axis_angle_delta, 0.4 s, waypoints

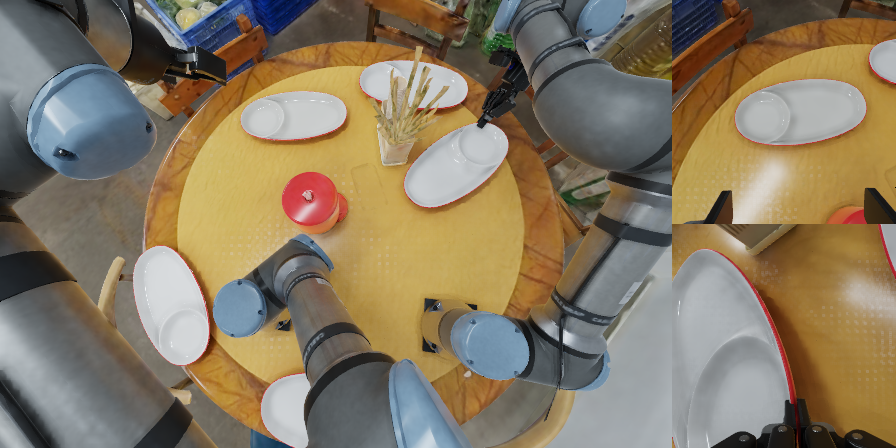R 603 -311 50, -61 41 -68, 77 9 -64, 5. L 380 317 413, 48 -1 -88, 1 -100 2, 87. Camera 74 25 767, 22 9 -97, 13 -99 -6

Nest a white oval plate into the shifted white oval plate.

right position: -3.4 -1.1 6.7; rotation: 0.00 0.00 1.00 33.6; gripper: 0.0
